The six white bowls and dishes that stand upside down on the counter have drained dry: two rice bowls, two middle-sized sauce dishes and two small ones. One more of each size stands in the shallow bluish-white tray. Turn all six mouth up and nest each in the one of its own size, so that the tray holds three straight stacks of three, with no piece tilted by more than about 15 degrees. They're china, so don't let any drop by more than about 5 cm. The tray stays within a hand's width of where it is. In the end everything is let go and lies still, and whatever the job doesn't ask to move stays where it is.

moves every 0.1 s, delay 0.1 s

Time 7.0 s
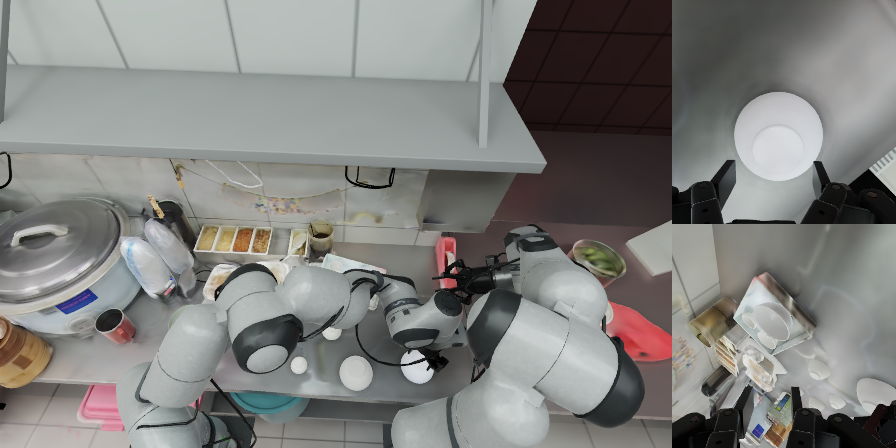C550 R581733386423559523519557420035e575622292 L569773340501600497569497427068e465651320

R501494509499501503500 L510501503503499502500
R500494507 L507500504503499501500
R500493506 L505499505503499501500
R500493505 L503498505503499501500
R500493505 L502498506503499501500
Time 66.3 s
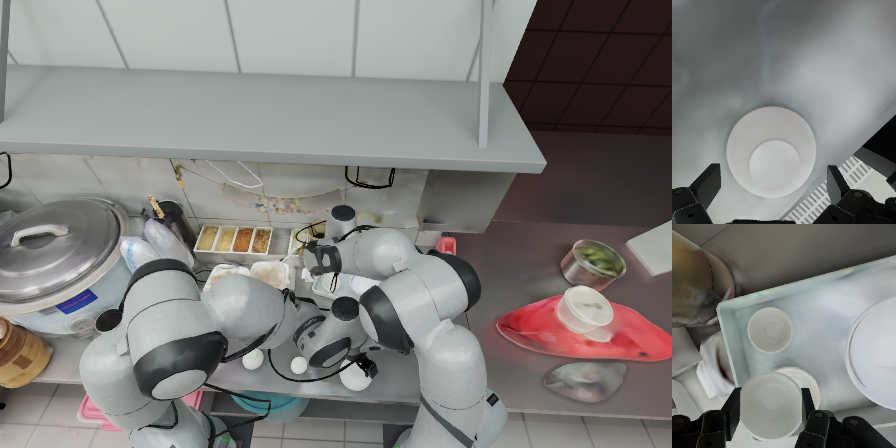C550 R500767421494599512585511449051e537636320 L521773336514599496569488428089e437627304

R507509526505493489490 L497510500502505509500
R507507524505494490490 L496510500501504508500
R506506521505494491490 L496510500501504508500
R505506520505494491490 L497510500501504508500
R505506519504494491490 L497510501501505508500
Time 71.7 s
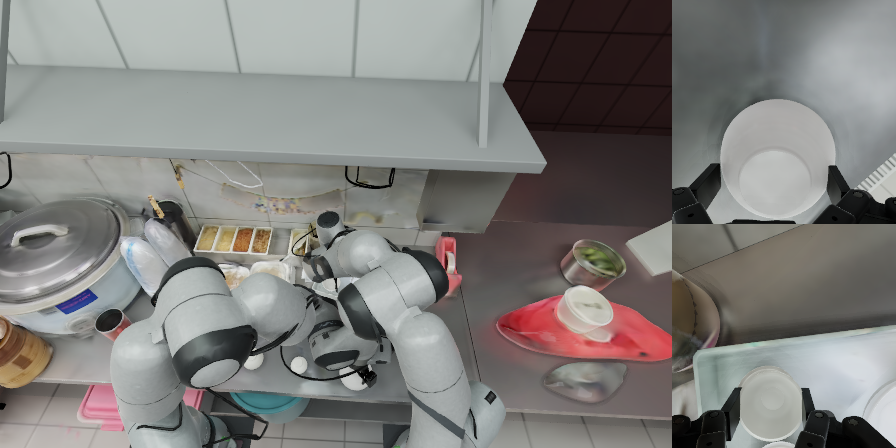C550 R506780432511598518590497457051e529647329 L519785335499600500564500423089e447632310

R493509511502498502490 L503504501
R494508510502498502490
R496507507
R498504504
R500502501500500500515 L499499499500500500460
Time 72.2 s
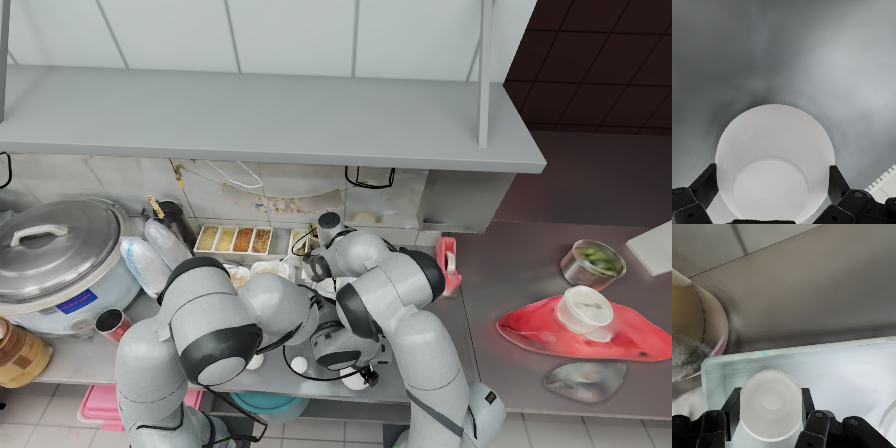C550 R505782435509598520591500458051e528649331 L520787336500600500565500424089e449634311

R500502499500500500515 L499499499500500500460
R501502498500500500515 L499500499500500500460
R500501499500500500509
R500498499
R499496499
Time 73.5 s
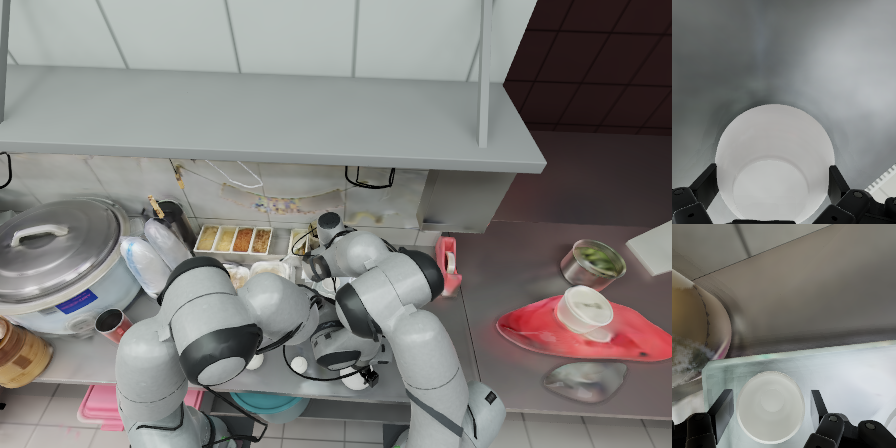C550 R504782436508598520591501458067e528649331 L521787336500600500565500424088e448634311

R501477490 L499488499
R503477487 L499485499
R505480484497501497500 L499484499
R507488485497501497500 L499484499
R509494486498501497500 L498482498
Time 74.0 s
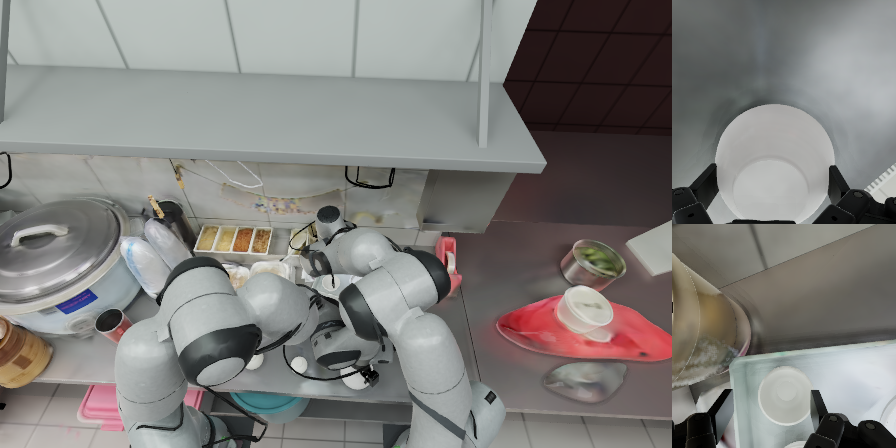C550 R501774436506597522591504459067e530646328 L521786336500600500565500424088e448633310

R511500488498501496500 L497481497
R512502488498501496500 L496480497
R511502489498501496500 L496479496
R510501490498501496500 L495478496
R509500492498501497500 L495479495
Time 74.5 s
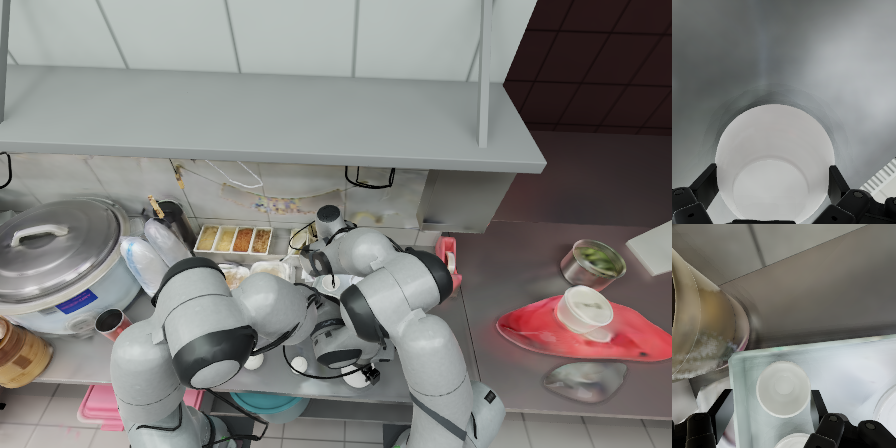C550 R502773435507598521591503459067e530645327 L522783337501600501565501424088e447632309

R506499494 L495482495
R503499497 L494485495
R501499499 L494487496
L494489496
L495489496
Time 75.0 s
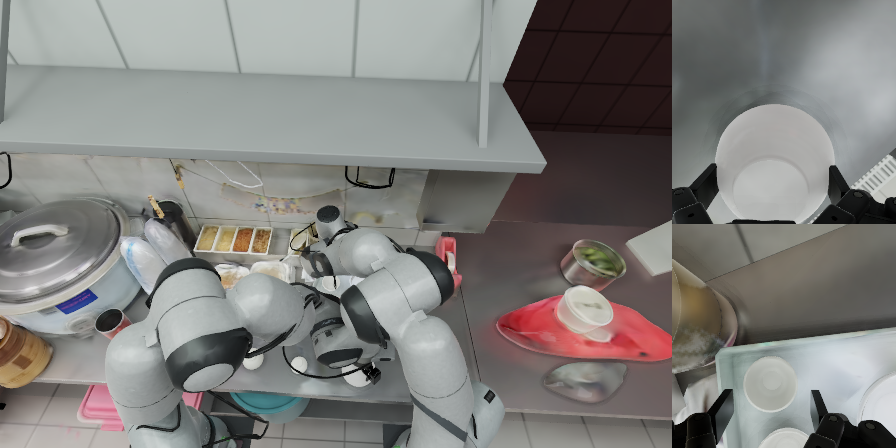C550 R504773433509598519591500458067e530644326 L522781337501600502565501424088e445631308

L495489496
L495490497
L496492499
L497496500
hold
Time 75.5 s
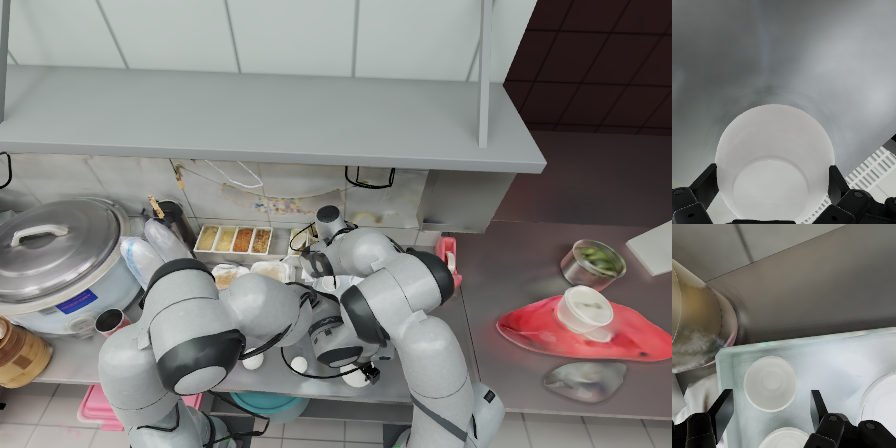C550 R504773433509598519591500458067e530644326 L520778336500600500565500424088e443630307

hold
L501503499
L502502500
L502502500
L503502500
L503502500
L503502500
L502502500
L502502501
L503502501
L503502501
L503501501
L503501501
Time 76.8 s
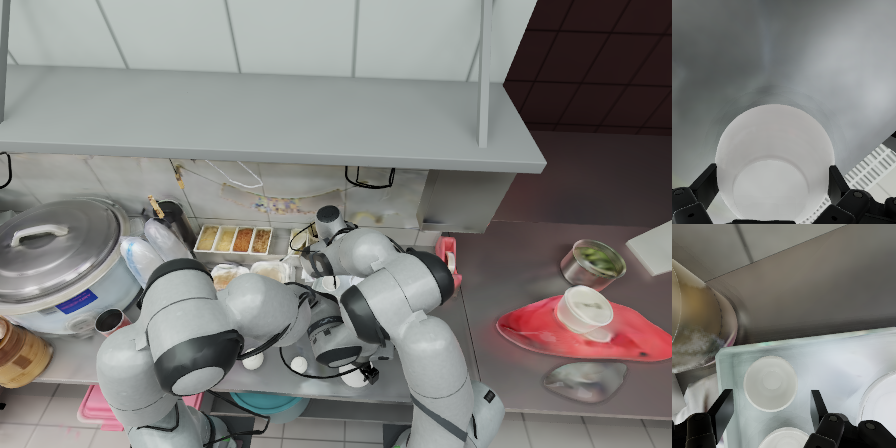C550 R504773433509598519591500458067e530644326 L520778335500600500565500424088e443629306

L502500501
hold
hold
hold
hold
R497499495499501502468 L497498500499499499490
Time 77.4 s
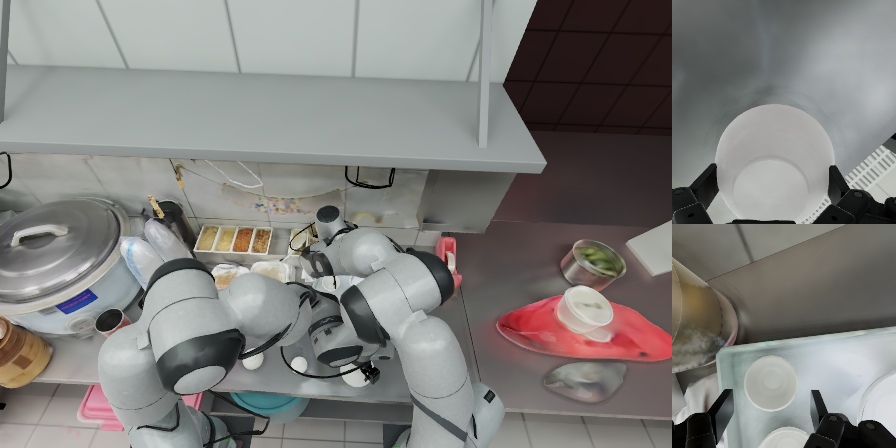C550 R504773433509598519591500458067e530644326 L520778336500600500565500424088e443630307

R495497490498502505468 L494497499499497498490
R490494478495505511471 L489493498497495496490
R487490468493508516481 L483490498496494495490
R485485457491510520492 L475485498495492493490
R486481449489510522500 L470481499495491492490
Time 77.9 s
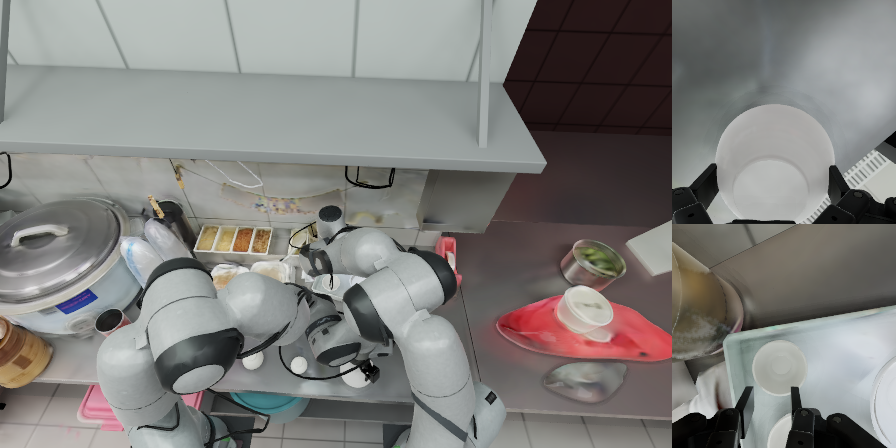C550 R500774429501599515588506452034e532643326 L520778335503600496569495428088e442629306

R488480444489510523500 L467477500495491491490
R490480442489511524500 L465476501495491491490
R493483442489511523500 L464474503495490490490
R496485443489512522500 L464473504495490489490
R500487445489512522500 L464472507494490487490
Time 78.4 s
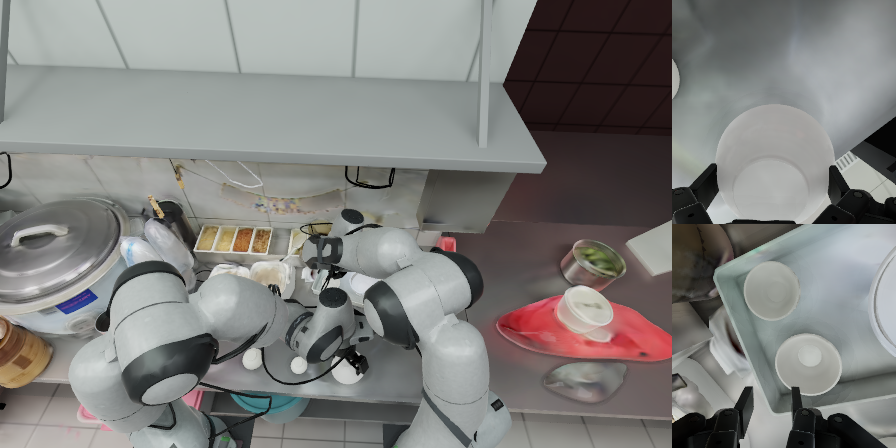C550 R492769414474596504575523437035e541636322 L512772336516598487577479440088e433625301

R502489447489513521500 L463471509493490487490
R506491450489514521500 L463470511492490485490
R509492452489514520500 L463468514491490484490
R512493454489514520500 L465466517491489482490
R514494456489515519500 L467465519490489480490
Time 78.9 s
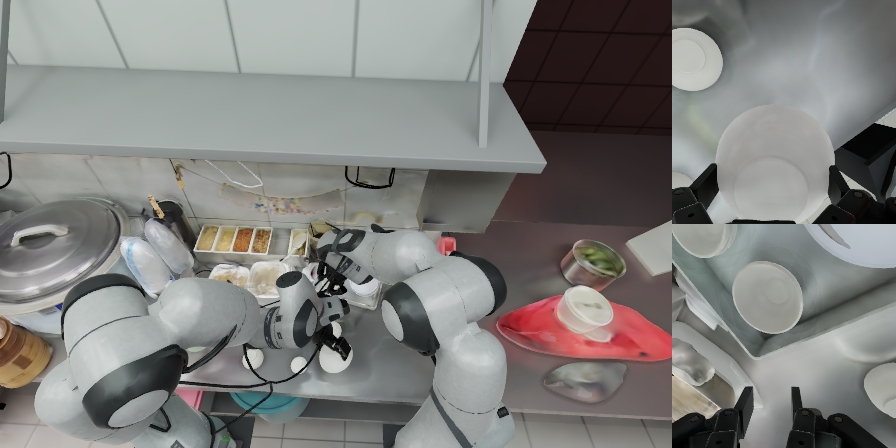C550 R490768399449586497555530422035e547632318 L502764342536591481580459455088e424621294

R516494459489515519500 L470465520491488478490
R518494461489515519500 L472466521491488477490
R518492463490515519500 L475467521492488476490
R519490465491515519500 L478468521492488476490
R519487467491515520500 L481470521493488475490
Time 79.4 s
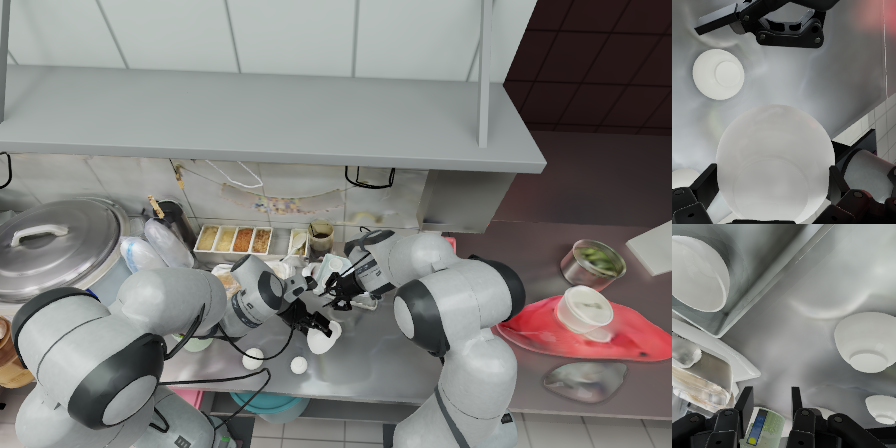C550 R492767387428569495532528410035e553630316 L492754353561576478572435475088e416620291

R518485468491514520500 L484472521494488475490
R518481469492514520500 L487475521495487475490
R516479470492514520500 L489478521496487475490
R514475470493514521500 L492483520497487475490
R512472471493514522500 L494486520497487475490
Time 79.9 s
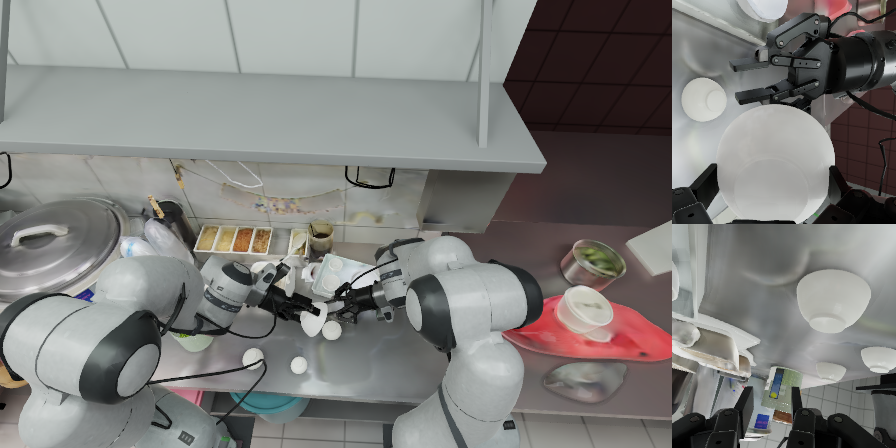C550 R496762378412547500512521403035e558629315 L487744363584553486552415491088e412621295

R511468471493514523500 L496489519498487475490
R510466471493514523500 L497490518498486475490
R508466473494514521500 L498492516499487477490
R507469476495513519500 L499494513499488480490
R506472479496511515500 L499495510500490483490
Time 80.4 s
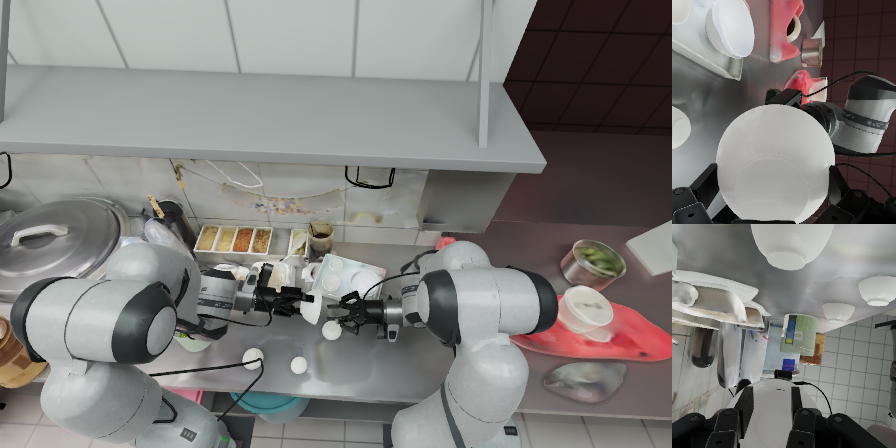C550 R497751369402519509494513401035e563629315 L487740370597526501526403500088e413622305

R506481484498508509500 L499496506500493488490
R505484487498508507500 L498496504500494490490
R505486489498507506500 L498496503500494491490
R505486489498507506500 L498495503500495491490
R505488489498507506500 L498495502500495492490
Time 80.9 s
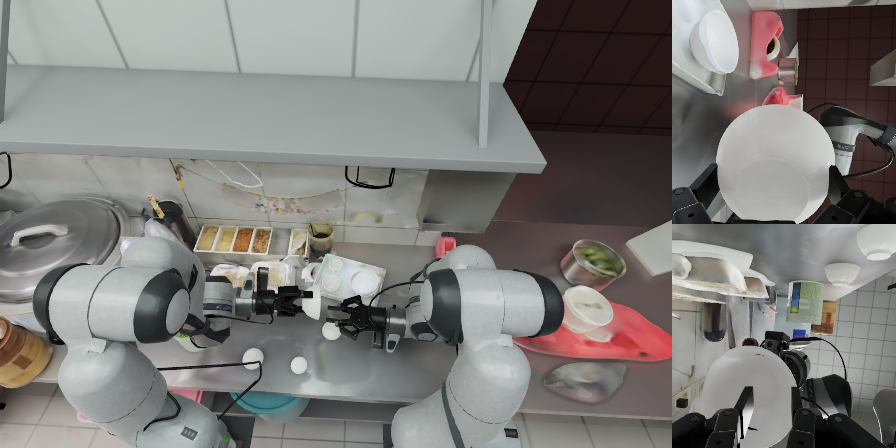C550 R496744365401505514486508401035e564628315 L487740373599513509513401502088e415624312

R506489489498507505500 L498496501500495492490
R506490490498507505500 L498496501500495493490
R506491490498507504500 L497496501500496493490
R506493491499506503500 L497496500500496493490
R505496493499506502500 L497496499500497495490
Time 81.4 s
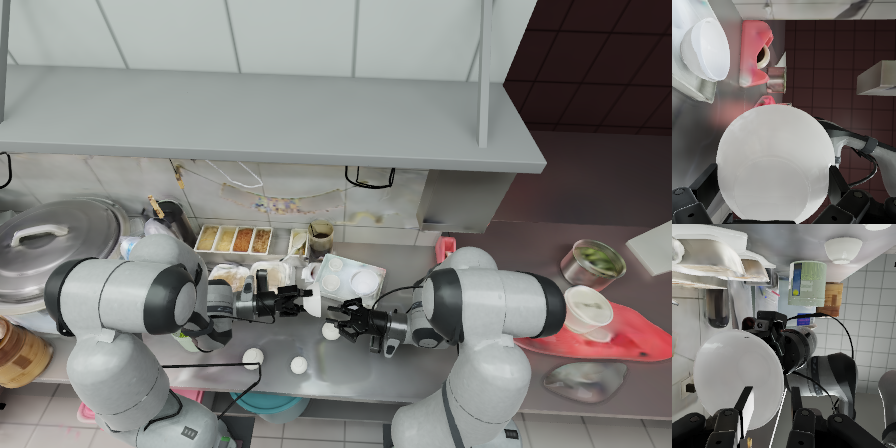C550 R496740363402497517483504402035e565628315 L488739375599506513506400502088e416626316

R505498494499505500500 L497496498500498496490
R505499495499505499500 L497496498500499497490
R505500496500504499500 L497495498
R505500496500504499500 L497495498
R505500496500503499500 L497496498
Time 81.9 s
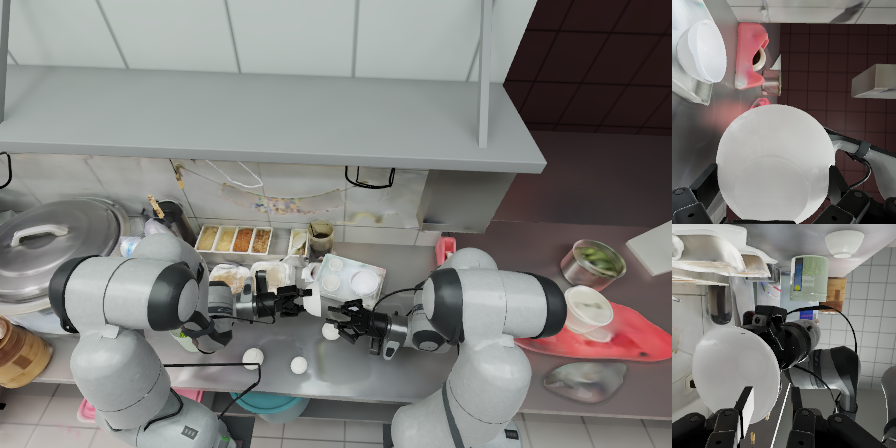C550 R496740362402495519481503402035e565628314 L488739375599504515503400502088e417627317

R504499497 L498498497
R502499498 L499499498
L499499498
hold
R500502501
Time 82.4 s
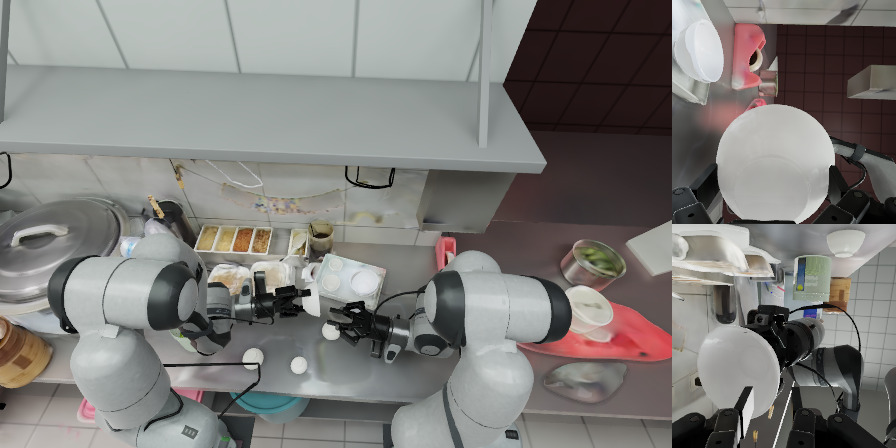C550 R498739361403495522478504402035e565627312 L487739375599502515502400502088e416627317

R500503501
R500503501
R500503501
R500503501
R500503501
R500503501
R500502501
hold
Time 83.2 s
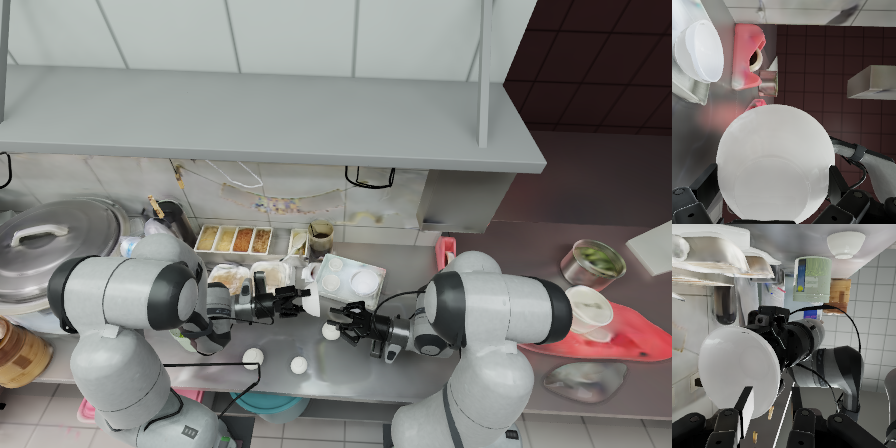C550 R498739361402496522478504403035e565627312 L487739375599502515502400502088e416627317

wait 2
R486501502500500500500
R473501503499501500500
R467501504
R465502502
R474502501
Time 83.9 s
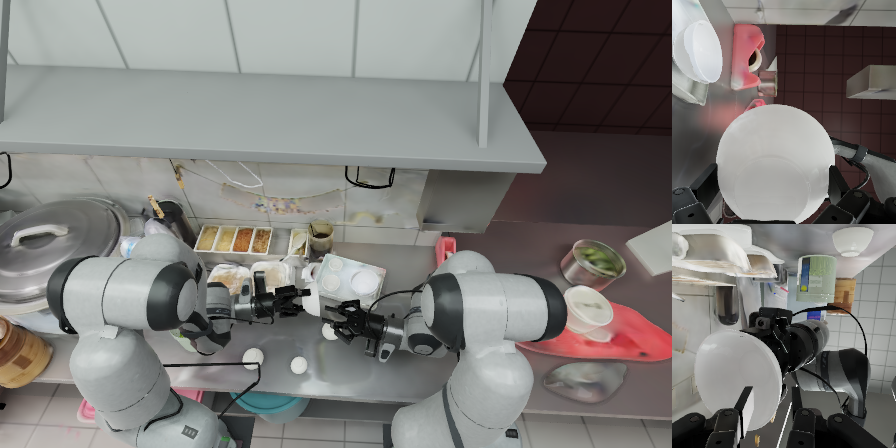C550 R492739363403496523477504403035e563627312 L487738375599502515502400502088e416626317

R482502502
R490502502
R494502502
R495502501
R495502501
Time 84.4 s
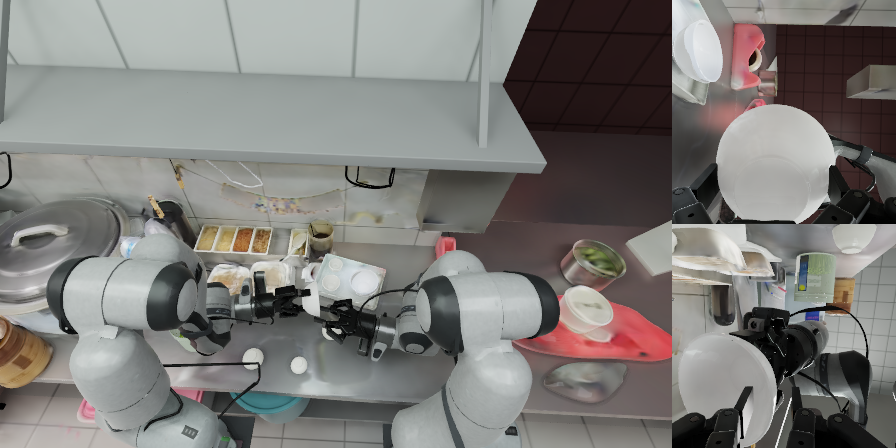C550 R488739363403496523477504403035e561627312 L487738375599502515502400502088e416626317

R495502501
R496502500
R497502500500500500466
R498501500500500500466
R499501500500500500469
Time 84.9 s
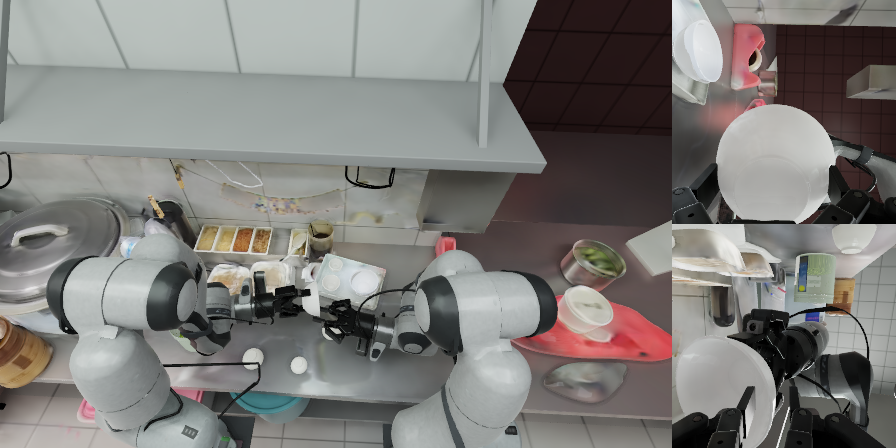C550 R487739363403496523477503403027e561627313 L487738375599502515502400502088e416626317

R500500500500500500479
R501500500500500500489
R501500500500500500495
hold
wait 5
L501501500500500500514
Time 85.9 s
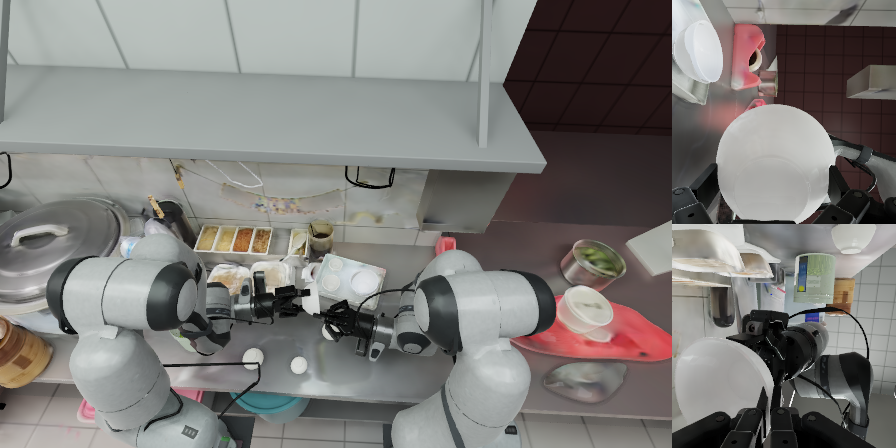C550 R486740363403496523477503403005e561628313 L487738375599502515502400502088e416626317

hold
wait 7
R505500500 L495501499
R508500499 L489500498
R514500498 L479500496
R520500497 L469500495
